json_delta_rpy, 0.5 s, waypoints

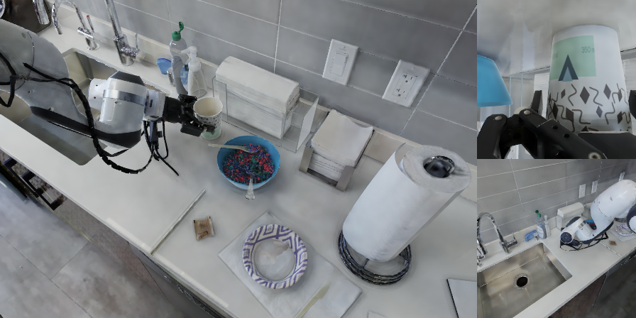R 802 15 59, 65 -61 -46, 69 73 0, 88. Camera 290 -451 724, 51 36 -78, 58 -81 0

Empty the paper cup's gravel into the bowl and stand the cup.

{"arm": {"position": {"x": -1.8, "y": 0.9, "z": 3.4}, "rotation": {"roll": -0.6, "pitch": 0.4, "yaw": -0.3}}}
